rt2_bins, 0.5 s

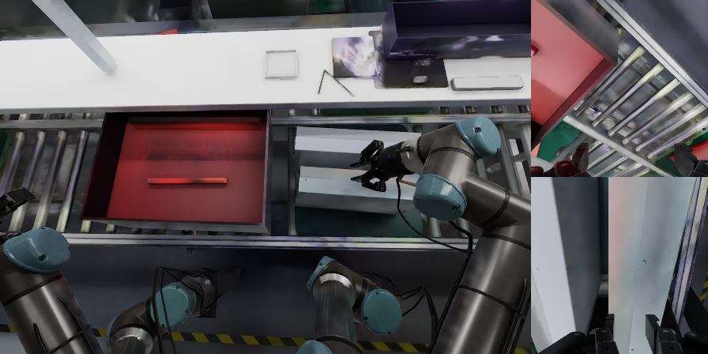R 378 -235 328, 6 46 -89, -100 5 -5, 35. L 249 629 461, 39 34 -86, -66 75 0, 88. Camera 156 -27 1037, 28 7 -96, 2 -100 -7

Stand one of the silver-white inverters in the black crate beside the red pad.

0 123 121 127 131 125 127 153 128 128 128 128 128 128 0
